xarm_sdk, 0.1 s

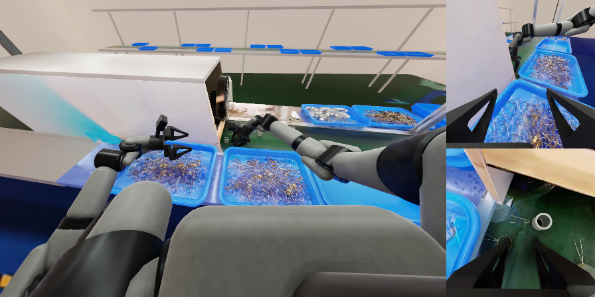R 578 -6 0, -9 56 -82, 99 16 0, 43. L 439 204 149, 33 -91 -26, -94 -34 0, 89. Base. Camera 62 57 501, 69 0 -72, 0 -100 0
right.set_servo_cartesian([577.8, -5.8, -0.2, 179.9, -34.9, 99.4])
right.set_gripper_position(410)
left.set_servo_cartesian([439.5, 203.8, 148.5, -179.4, -74.8, -70.7])
left.set_gripper_position(840)
base.move(0.0, 0.0, 0.0)

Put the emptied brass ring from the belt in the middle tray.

right.set_servo_cartesian([591.6, -13.4, -0.2, 180.0, -34.8, 99.2])
right.set_gripper_position(421)
left.set_servo_cartesian([439.5, 203.7, 148.3, -179.2, -74.8, -70.9])
